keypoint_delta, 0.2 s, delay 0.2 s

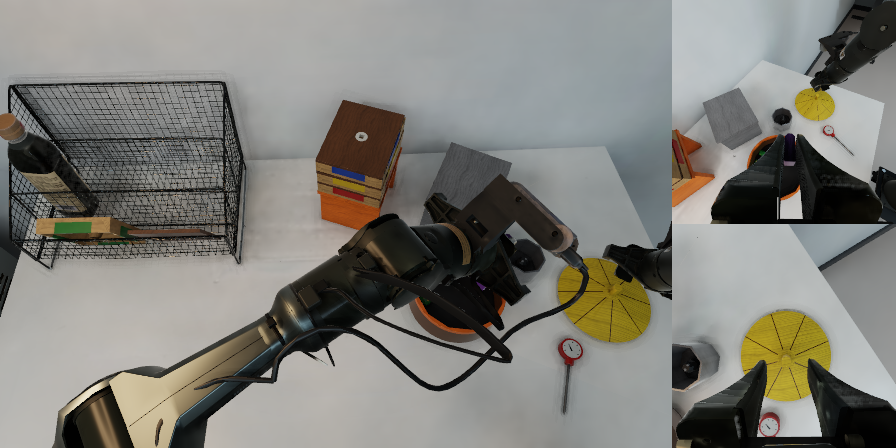R 476 680 301, 17 93 32, 89 0 -46, 40. L 196 491 262, 66 62 41, 53 0 -85, 9. Camera 792, 0 87 50, 100 0 0

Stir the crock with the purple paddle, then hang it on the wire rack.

R500500500504499498496499502 L409477540479493546482493525
